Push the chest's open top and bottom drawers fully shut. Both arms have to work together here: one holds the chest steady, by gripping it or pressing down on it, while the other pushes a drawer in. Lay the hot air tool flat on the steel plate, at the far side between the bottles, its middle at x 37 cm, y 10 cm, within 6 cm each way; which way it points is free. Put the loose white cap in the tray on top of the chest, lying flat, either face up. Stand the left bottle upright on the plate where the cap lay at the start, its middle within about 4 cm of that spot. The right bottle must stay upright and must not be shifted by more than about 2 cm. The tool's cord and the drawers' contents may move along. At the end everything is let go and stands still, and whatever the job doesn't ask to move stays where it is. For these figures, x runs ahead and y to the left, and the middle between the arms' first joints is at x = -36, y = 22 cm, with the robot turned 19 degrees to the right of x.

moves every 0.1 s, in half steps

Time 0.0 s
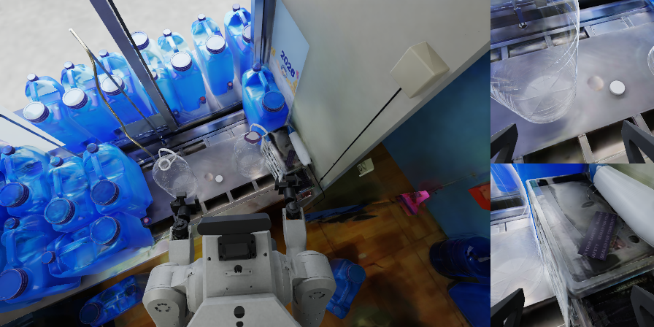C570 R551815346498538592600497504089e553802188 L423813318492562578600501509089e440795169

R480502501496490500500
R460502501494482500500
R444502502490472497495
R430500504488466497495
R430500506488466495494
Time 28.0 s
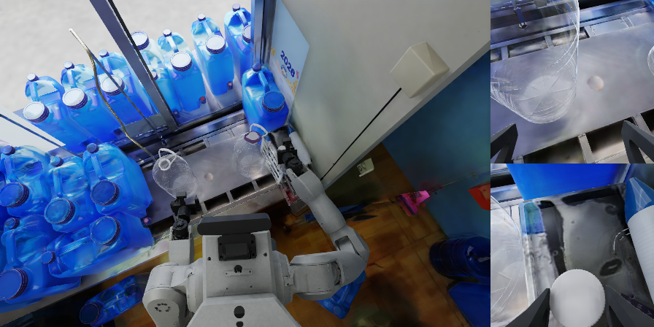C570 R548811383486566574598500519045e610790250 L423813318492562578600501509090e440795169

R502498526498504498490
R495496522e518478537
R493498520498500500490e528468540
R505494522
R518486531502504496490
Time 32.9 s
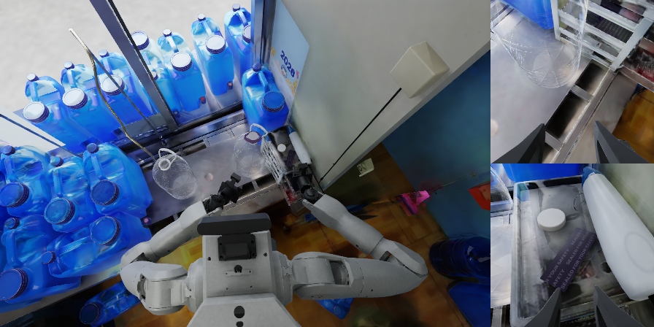C570 R564809356484545588598499518025e643752232 L487804333539570559584499446041e382794239

R512500471508498503492 L516494525
R517512455504498500500 L549498517498508500500e516496565
R512510465 L538496508498508500500e494482562
R513514455504498500500e515462483 L547500517498510502500e505484574
R512508467e511472487 L520486533
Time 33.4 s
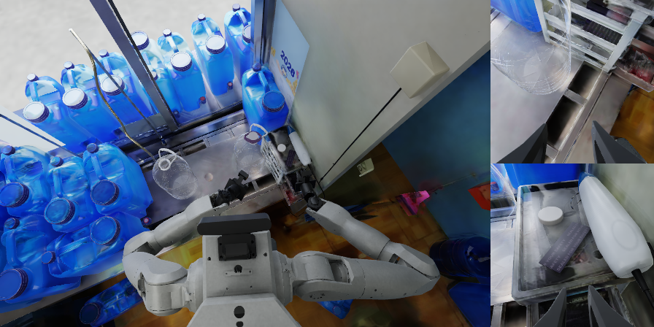C570 R568809349482539590598500519018e647743230 L496805336541572556581500441038e383792251

R510508471504498500500 L514488525504502500500
R514512461504498500492 L539498513498508500500e508486557
R512508467504498502492 L536506504496508502500e498476560
R519518451504498500495 L551496521498510502500e515478575
R525514445510498501500 L555482542504508502500
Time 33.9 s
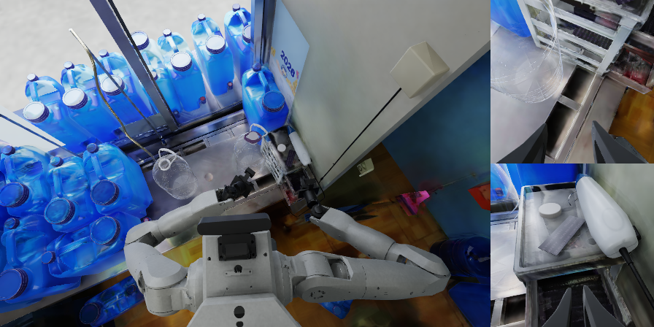C570 R571810341481533593598500520010e650734230 L504805339543574552577500436038e385789263

R521516449 L550488529502508500500
R522522443502498500500 L561496514498512500500e528482568
R526518440508498503500 L565508512496514504500e529472578
R530522432508496501500 L574504529498514506500e542470591
R523522449e506462530 L558480540504508500500
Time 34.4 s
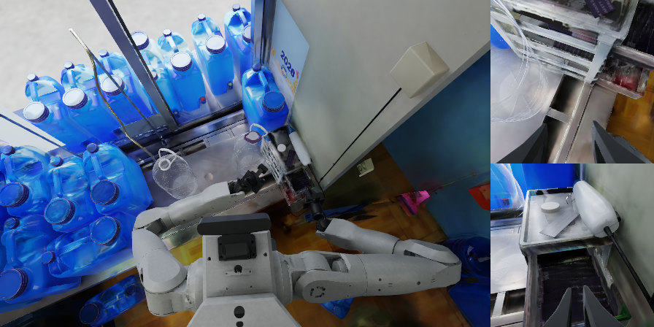C570 R577813327479526594598500522010e652723234 L518807343546576546570500429038e394785278

R516536463502498500491 L560482528502512500500
R513534483512498503491 L565502516498516502500e536466570
R519544481514502503500e487562447 L573516517496518506500e543456583
R515540479506504502500e490540471 L559498518498514502500e533452574
R504532496506500502500 L558484536502514502500
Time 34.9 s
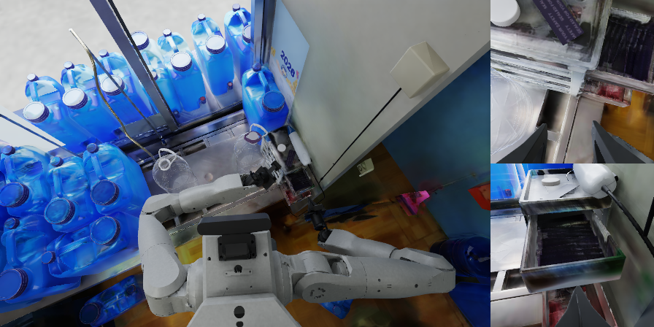C570 R580824318477523595597500523000e651730227 L533808346551578537561499420038e403778294

R501524518510500503500 L564496530500518504500
R501530518508502503500 L573512523497522508500e557444576
R500526504 L558504510500516504500e540442567
R498514498 L557508512498518504500e542436567
L560500530502518504500
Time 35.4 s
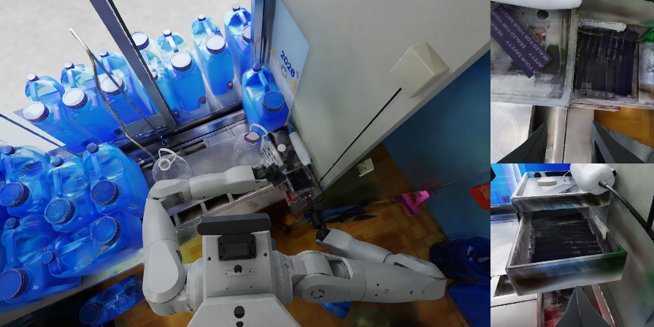C570 R580828321478518596597501522000e648738222 L547812348552581526547498412038e412767308

L560500536504516506500
L553510513500512502500e549450545
L536522504500508502500e534458534
L522524503
L513508517
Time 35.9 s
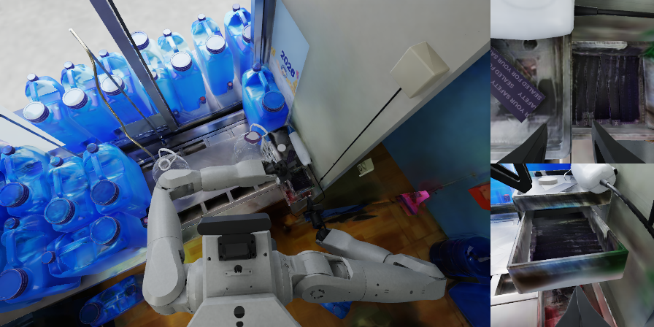C570 R580828321478518596597500523000e648738222 L556816352552582523540500408038e422759316

L510510507e511486511
L510512503e509486511
L510514501
L511506509
L510510507
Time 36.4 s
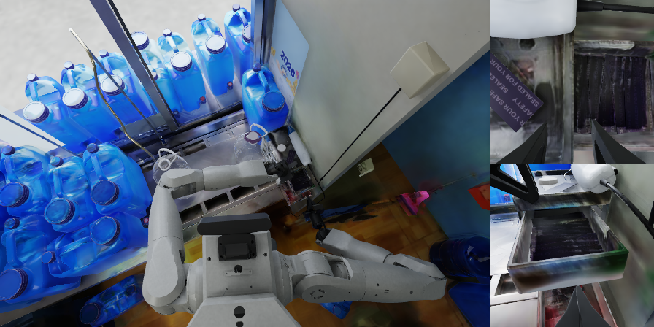C570 R580828321478518596597500523000e648738222 L557819352552582523540500408038e424758317

L508512503
L506510500
L504506498500502500463
L504502500500502498463
L502500502500500498478
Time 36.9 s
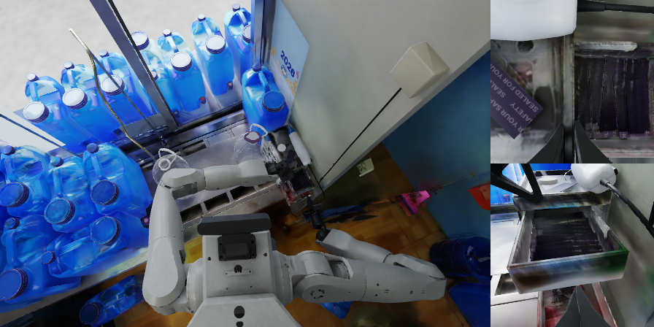C570 R580828321478518596597500523000e648739222 L558820353552582522539500408009e425758317

L502500500500500500492
L502500502500500500492
L502500502500500500492
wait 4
R491504519
R480508537
R474502556
R474500564
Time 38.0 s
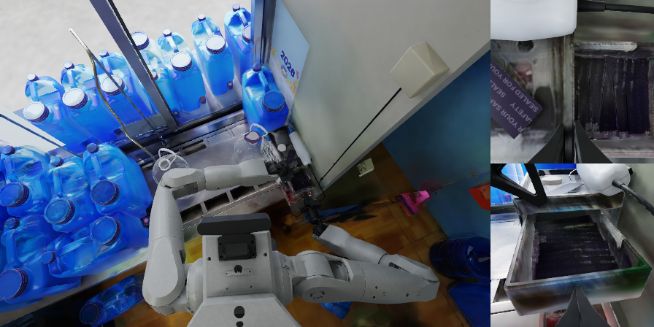C570 R575829328477518595597500524000e645746221 L558820353552582522539500408009e425758317

R474498570e470566492
R473496572e466568494
R478498557
R478498559
R476498565
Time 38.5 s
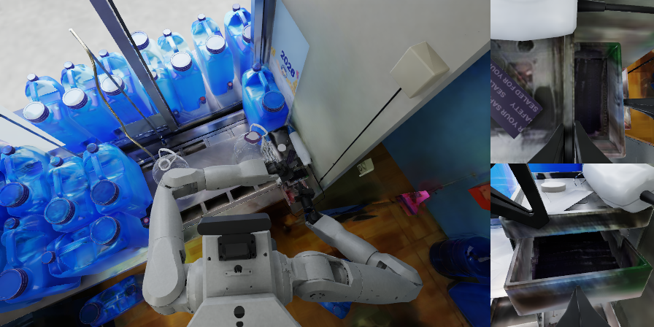C570 R569830343477518595597500524000e639759221 L558820353552582522540500408009e425758317

R480496557
R485494549
R485498543
R487500539
R490498533
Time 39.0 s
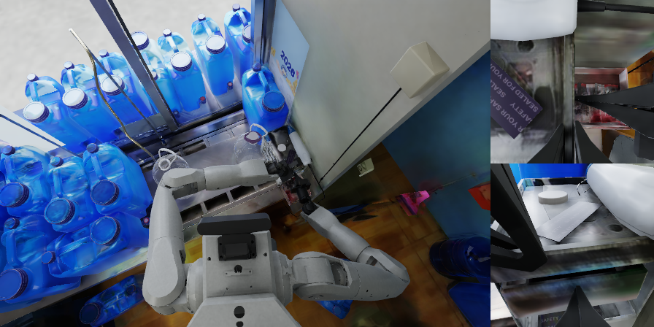C570 R565829354477518596597500523000e634767224 L558820353552582522540500408009e425758317

R495498518
R500500506
R509510477 L502500496
R521520451 L502498496
R528538432e512476463 L502498496
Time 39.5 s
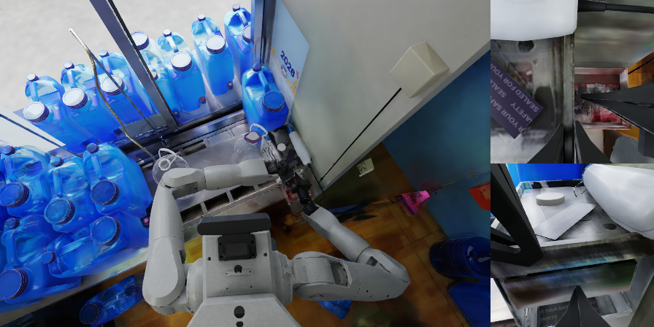C570 R567830351478516596597500523000e634767223 L558820354552582523540500408009e425758317

R531550428492500496500e510478463 L500498496
R526554430490500497500 L502500496
R526550436492500497500
R530550442492500497500
R530552442490500497500 L502498496
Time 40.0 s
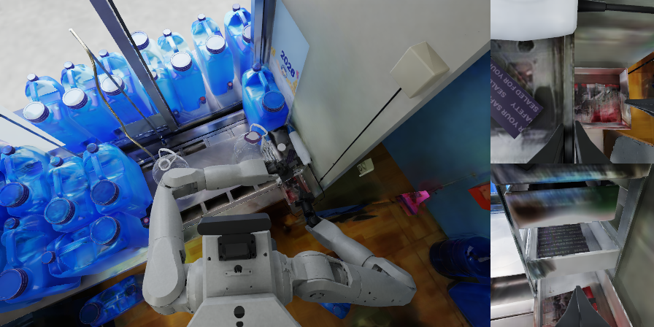C570 R573841336478523595597500523000e636762216 L558820354552582523540500408009e425758317

R518532463494500498500 L500498496
R520534461494500498500
R523542451492500499500
R530550442490502497500
R521538455492502497500e499494480
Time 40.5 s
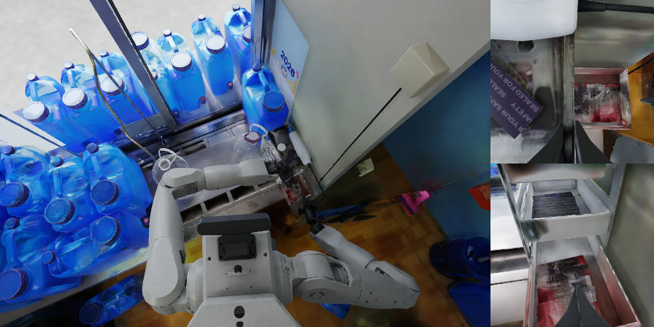C570 R578850326478528593597499523000e637760213 L558820354552582523540500408009e425758317

R517538459494500500500
R519546455492500499500
R525556447492502497500
R516534465
R506548476
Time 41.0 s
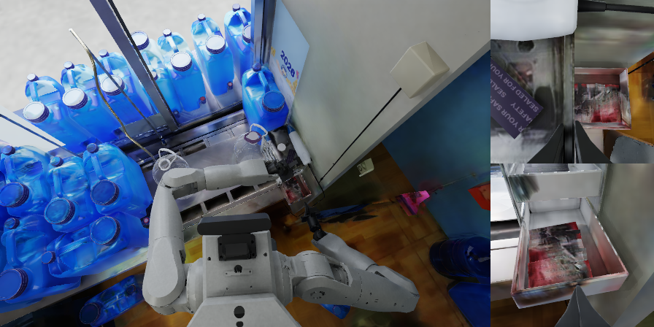C570 R583860318479533592597499522000e635761210 L558820354552582523540500408009e425758317

R503564488498500500500
R502566498
R493546522
R483526545
R474510566e465548514
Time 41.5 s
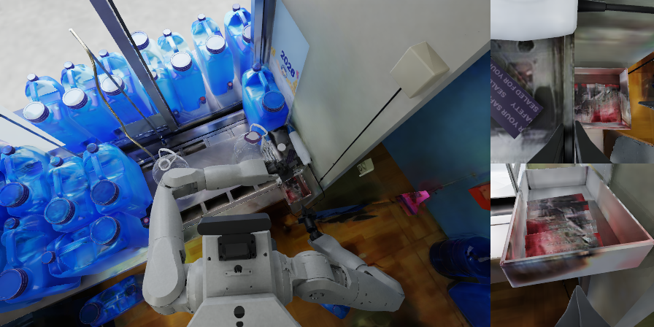C570 R580873320479535591597499523000e628771209 L558820354552582523540500408009e425758317

R471498578e467546518
R481496553
R479496551
R474498556
R476498565
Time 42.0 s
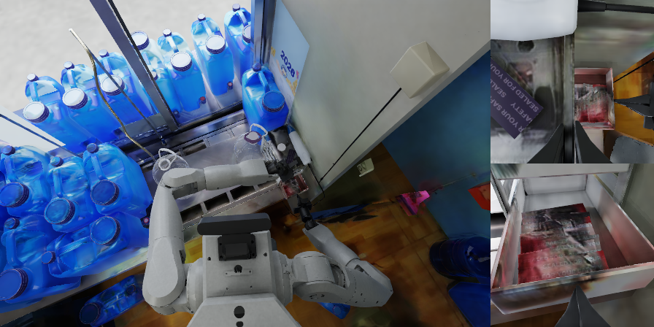C570 R575873334480535592598499522000e622779214 L558820354552582523540500408009e425758317

R469494572
R472496566
R472494562
R481494543
R486494533
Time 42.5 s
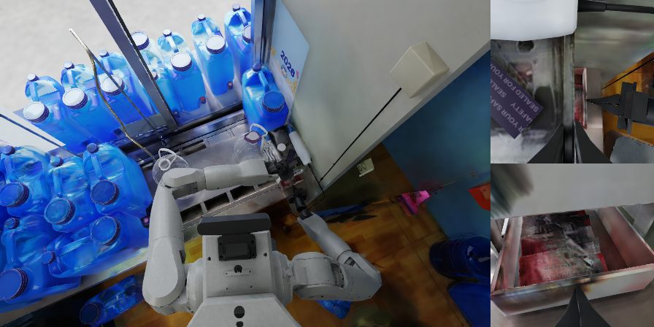C570 R569872348480534592598499522000e616786221 L558820354552582523540500408009e425758317

R488498527e481516509
R490500527e480518507
R485504519
R489502515
R495500510
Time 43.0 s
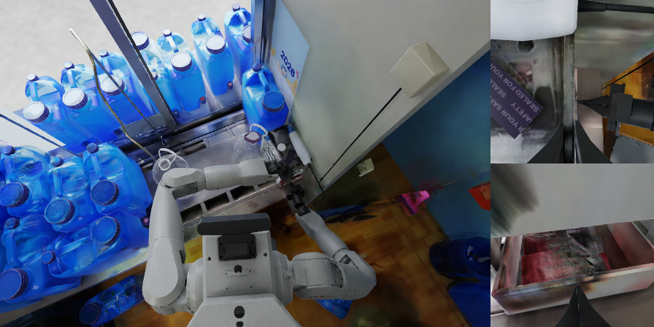C570 R566873352479534592597499522000e613789223 L558820354552582523540500408009e425758317

R495500512
R495500514
R495500516
R495498514
R497498508
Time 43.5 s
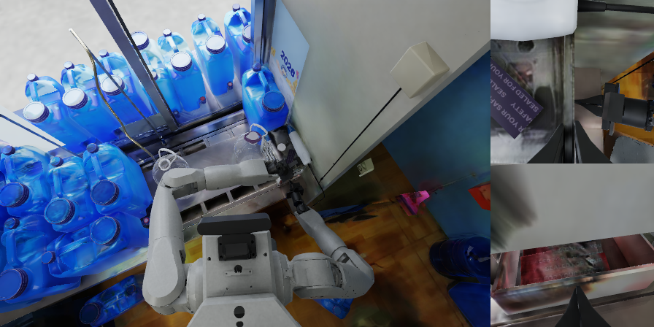C570 R565873355479534592597499522000e612790224 L558820354552582523540500408009e425758317

R500498504
hold
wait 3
L502500500500500500518
L500500500500500500518
L500500500500500500516
